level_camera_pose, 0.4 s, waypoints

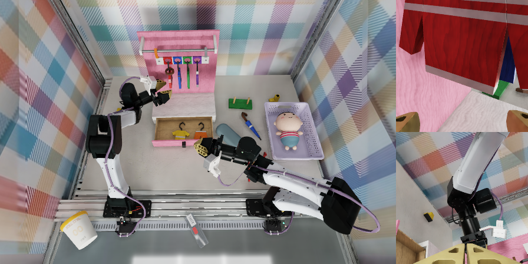R -8 685 337, -96 0 27, 10 -92 37, 0. L -148 741 663, 86 0 52, 51 -6 -86, 58. Camera 954, 0 87 50, 100 1 0
R498671334404500527510408537000 L463685416586500552551494414058

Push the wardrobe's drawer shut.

R498670335412496548529416546000 L450679407580499560560495420057
